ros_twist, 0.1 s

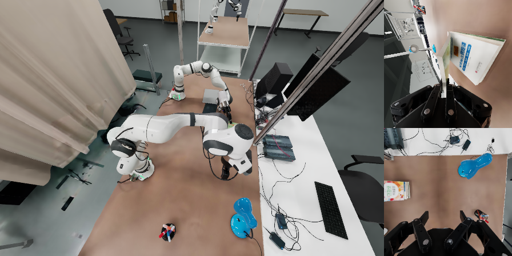R 602 -506 443, 2 -6 -100, -3 -100 6, 88. L 679 78 173, 43 -80 -42, 4 48 -88, 12. Camera 477 -759 1137, -14 57 -81, 97 24 0

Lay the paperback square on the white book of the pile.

right_twist: {linear: {x: 0.000, y: 0.000, z: 0.000}, angular: {x: 0.00, y: 0.00, z: 0.00}}
right_gripper: {position: 0.088}
left_twist: {linear: {x: 0.003, y: -0.010, z: -0.011}, angular: {x: -0.02, y: 0.01, z: -0.02}}
left_gripper: {position: 0.000}
